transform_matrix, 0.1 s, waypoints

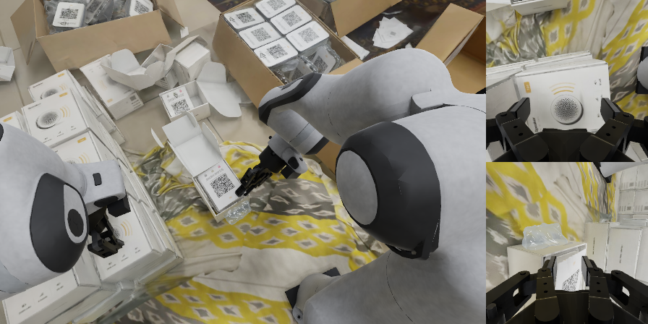R 358 -110 120, -22 77 -59, -13 58 80, 32. L 332 200 310, -1 -1 -100, -100 0 1, 85. Camera 111 6 865, 40 -18 -90, -39 -92 1
right matrix: -0.967 -0.132 -0.218 0.358 -0.253 0.580 0.774 -0.110 0.024 0.804 -0.595 0.120; gripper: 0.032
left matrix: 0.003 -1.000 -0.014 0.332 -1.000 -0.003 -0.014 0.200 0.014 0.014 -1.000 0.310; gripper: 0.085

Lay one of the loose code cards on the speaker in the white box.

right matrix: -0.967 -0.153 -0.202 0.355 -0.251 0.692 0.677 -0.111 0.037 0.706 -0.708 0.122
